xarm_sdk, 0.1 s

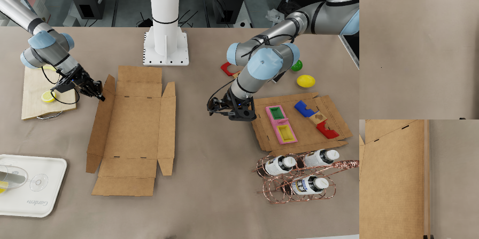R 382 -308 65, 30 45 -84, -7 -87 -49, 4. L 530 213 154, 0 -15 -99, -2 -99 15, 87. Camera 855 -9 799, -43 7 -90, 6 100 5
right.set_servo_cartesian([382.0, -307.7, 65.2, -149.6, -13.1, -11.9])
right.set_gripper_position(39)
left.set_servo_cartesian([530.3, 213.3, 154.1, 171.3, 0.1, -0.9])
left.set_gripper_position(846)

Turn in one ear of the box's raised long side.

right.set_servo_cartesian([412.4, -293.1, 76.4, -158.3, -14.2, -0.8])
right.set_gripper_position(0)
left.set_servo_cartesian([536.3, 214.6, 148.3, 173.9, 0.0, -0.9])
